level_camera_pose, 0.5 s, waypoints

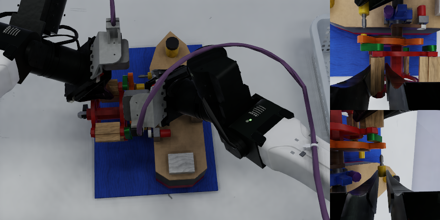R -11 696 340, -75 48 45, -6 -73 68, 12. L -96 713 324, 75 66 4, 7 -2 -100, 17. Camera 860, 1 93 37, 100 -1 0
R497674335425548545494427568012 L476678331575566504507498400017

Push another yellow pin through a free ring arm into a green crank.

R497674335425548545495427569000 L477669331576565505507500400017
